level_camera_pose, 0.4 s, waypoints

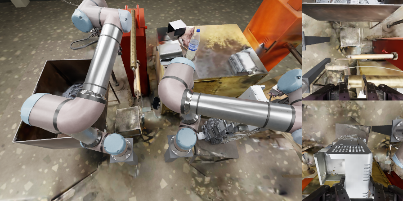R 555 585 283, 2 94 33, -100 3 -1, 50. L -191 546 659, 18 98 2, -8 -1 100, 31. Camera 1013, 0 87 50, 100 0 0
R639646321502594533400503499050 L452637415518598502492499600031

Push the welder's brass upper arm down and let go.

R639646321502594534400502499069
